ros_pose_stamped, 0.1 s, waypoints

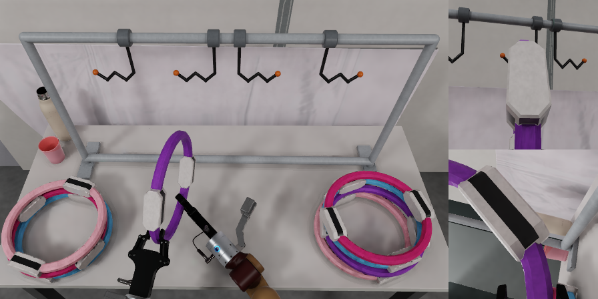R 519 119 122, 73 66 15, 25 -6 -97, 43. L 367 154 245, 91 -23 34, -24 -97 0, 22. Camera 1 1 1008, 62 -1 -79, -2 -100 -1
right_pose: {position: {x: 0.5189, y: 0.1187, z: 0.1221}, orientation: {x: -0.621, y: 0.200, z: -0.378, w: 0.657}}
right_gripper: {position: 0.0428}
left_pose: {position: {x: 0.3674, y: 0.1543, z: 0.2450}, orientation: {x: 0.572, y: -0.070, z: 0.811, w: 0.100}}
left_gripper: {position: 0.0219}

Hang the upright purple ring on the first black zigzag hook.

right_pose: {position: {x: 0.5189, y: 0.1186, z: 0.1199}, orientation: {x: -0.623, y: 0.196, z: -0.374, w: 0.658}}
right_gripper: {position: 0.0436}
left_pose: {position: {x: 0.3674, y: 0.1543, z: 0.2450}, orientation: {x: 0.570, y: -0.073, z: 0.812, w: 0.102}}
left_gripper: {position: 0.0000}
